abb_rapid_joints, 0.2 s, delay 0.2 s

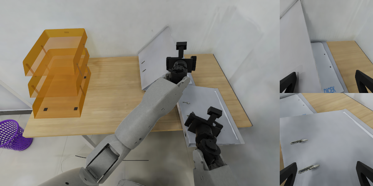R joints 16 -10 22 125 -27 -36 -42, 482 -117 116, 88 -8 -47, -14 -99 -9, 87. L joints 21 5 -27 -97 39 33 -42, 726 26 223, 94 -3 -34, 4 -98 20, 88. Torso joints -362. Base. Head 16 55. Camera 139 73 694, 56 17 -81, 27 -96 -1
T_ROB_R: MoveAbsJ [16.1,-10.1,22.0,125.3,-26.6,-36.4,-42.1], vmax, fine, tool0;
T_ROB_R: g_MoveTo 86.5;
T_ROB_L: MoveAbsJ [20.6,5.1,-27.2,-97.5,38.6,32.5,-41.6], vmax, fine, tool0;
T_ROB_L: g_MoveTo 87.5;
Set_torso [-361.6];
Set_base [0.0,0.0,0.0];
Set_head [15.7,54.7];

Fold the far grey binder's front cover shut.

T_ROB_R: MoveAbsJ [27.5,-19.7,17.3,132.0,-27.6,-32.1,-33.1], vmax, fine, tool0;
T_ROB_R: g_MoveTo 88.2;
T_ROB_L: MoveAbsJ [24.4,-1.4,-28.5,-84.4,39.3,35.4,-39.5], vmax, fine, tool0;
T_ROB_L: g_MoveTo 88.2;
